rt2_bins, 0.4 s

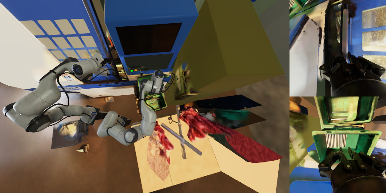R 532 -513 298, 14 8 -99, -48 88 0, 29. L 574 -45 490, 77 0 -64, -7 99 -10, 24. Camera 173 -532 1161, 23 7 -97, 30 -95 0

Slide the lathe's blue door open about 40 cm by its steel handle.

0 128 128 128 128 128 128 170 116 159 128 128 127 128 255
